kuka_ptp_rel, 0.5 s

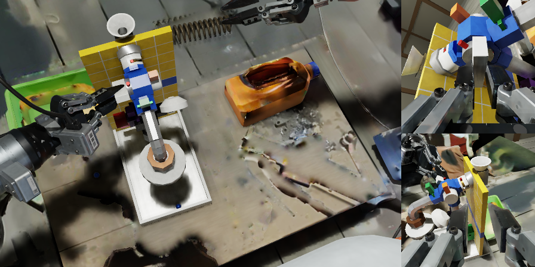R joints 47 12 -81 98 73 -11 -53, 494 -183 388, 30 86 -42, 94 -33 1, 24. L joints -48 -34 110 -108 -19 -25 -10, 486 13 289, 35 -90 -27, -56 3 -83, 12. Camera 100 30 984, 35 -15 -92, -39 -92 0

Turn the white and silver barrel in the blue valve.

R: PTP_REL {A1 0.03, A2 -0.07, A3 -0.02, A4 0.08, A5 0.01, A6 0.01, A7 0.01}
L: PTP_REL {A1 -3.22, A2 -3.20, A3 -1.92, A4 5.15, A5 -26.29, A6 -1.15, A7 24.58}
L: GRIP(0.0)
